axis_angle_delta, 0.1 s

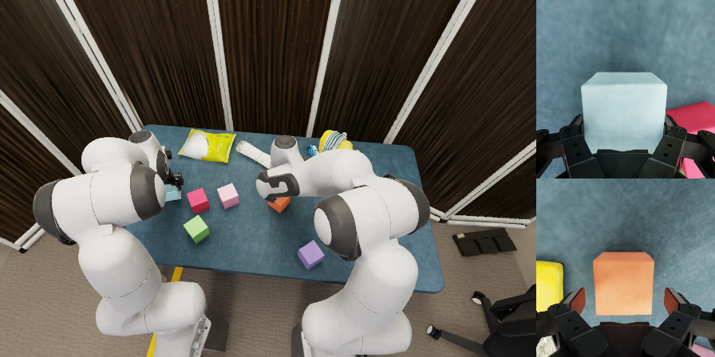R 495 -46 92, 0 1 -100, -82 58 0, 85. L 476 410 84, -1 -1 -100, 27 -96 0, 66. Camera -86 -36 1099, 54 4 -84, 8 -100 1

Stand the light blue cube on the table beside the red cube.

right position: 0.0 0.0 0.0
left position: 1.6 0.4 -1.3; rotation: 0.49 -0.86 -0.14 1.1; gripper: 2.6
